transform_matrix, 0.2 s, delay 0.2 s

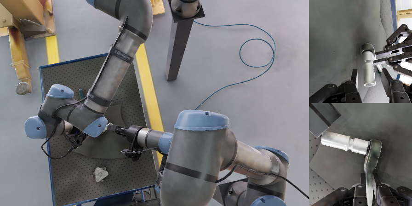R 558 22 22, -40 -9 -91, 78 48 -39, 13. L 473 73 55, 74 -40 -54, 47 -28 84, 37. Camera 314 215 995, -5 -23 -97, -98 21 0
right matrix: -0.472 0.785 -0.402 0.558 0.874 0.478 -0.091 0.022 0.120 -0.394 -0.911 0.022; gripper: 0.013
left matrix: 0.483 0.468 0.740 0.473 0.875 -0.277 -0.397 0.073 0.019 0.839 -0.544 0.055; gripper: 0.037

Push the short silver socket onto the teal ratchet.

right gripper: 0.000
left matrix: 0.484 0.466 0.740 0.457 0.875 -0.277 -0.398 0.088 0.019 0.840 -0.542 0.074; gripper: 0.036
